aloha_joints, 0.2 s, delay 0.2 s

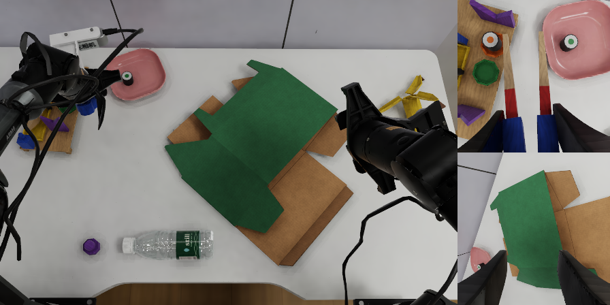R joints 35 65 -59 -19 56 105, 277 -194 280, 57 10 -82, -73 -41 -55, 46. L joints -8 105 -76 15 45 -34, 431 281 138, 36 11 -92, 29 -96 0, 45. Camera -5 2 856, 39 -1 -92, 0 -100 1
[-0.133, 1.833, -1.330, 0.259, 0.794, -0.585, 0.43, 0.613, 1.132, -1.035, -0.333, 0.981, 1.826, 0.43]

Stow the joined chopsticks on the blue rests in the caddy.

[-0.215, 1.876, -1.331, 0.293, 0.715, -0.599, 0.42, 0.616, 1.136, -1.032, -0.350, 0.956, 1.844, 0.43]
